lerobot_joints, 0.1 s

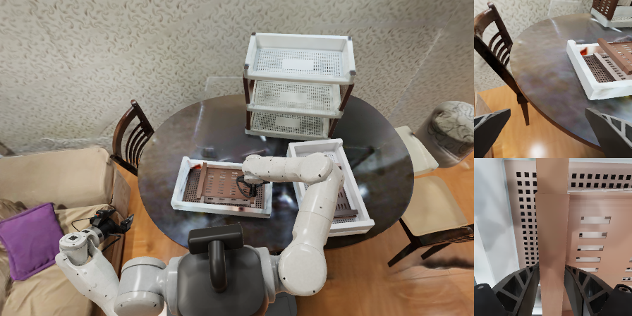R joints 11 -61 -46 -88 -17 -11 42, 490 -157 90, 25 -5 -97, 19 98 0, 22. L joints 103 -73 -140 -113 17 37 -83, 347 401 199, 74 -33 -59, -39 -92 3, 80. Camera -152 -41 1256, 56 -4 -82, -10 -99 -2
{"right_j1.pos": 10.8, "right_j2.pos": -61.3, "right_j3.pos": -45.8, "right_j4.pos": -87.5, "right_j5.pos": -17.0, "right_j6.pos": -10.9, "right_j7.pos": 42.1, "right_grip.pos": 27, "left_j1.pos": 102.6, "left_j2.pos": -73.3, "left_j3.pos": -140.4, "left_j4.pos": -113.1, "left_j5.pos": 17.4, "left_j6.pos": 37.1, "left_j7.pos": -83.2, "left_grip.pos": 100}

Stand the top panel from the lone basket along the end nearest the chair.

{"right_j1.pos": 10.7, "right_j2.pos": -61.3, "right_j3.pos": -44.9, "right_j4.pos": -87.3, "right_j5.pos": -15.7, "right_j6.pos": -11.0, "right_j7.pos": 42.2, "right_grip.pos": 0, "left_j1.pos": 102.6, "left_j2.pos": -73.3, "left_j3.pos": -140.4, "left_j4.pos": -113.1, "left_j5.pos": 17.4, "left_j6.pos": 37.1, "left_j7.pos": -83.2, "left_grip.pos": 100}
